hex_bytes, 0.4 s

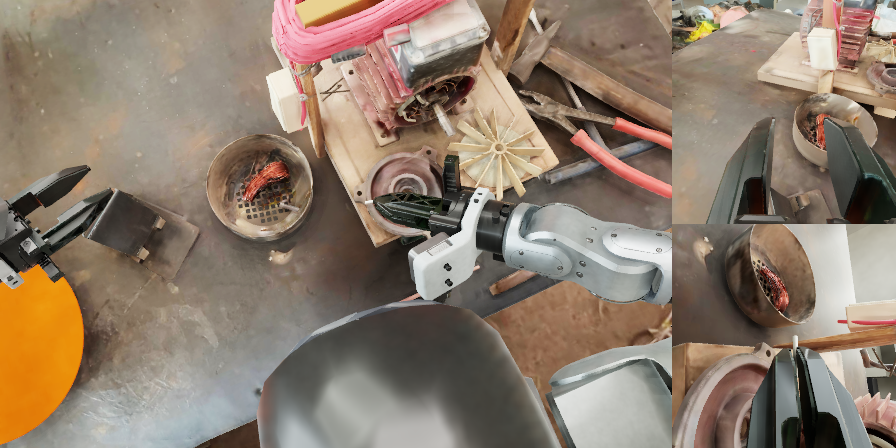R 51 562 128, -85 44 29, -18 -76 62, 1. L -228 500 130, 70 25 67, 70 -7 -71, 28. Camera 670, 0 98 19, 100 0 0

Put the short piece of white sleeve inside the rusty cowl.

87486290796486D60BFFF800800800800800800A78
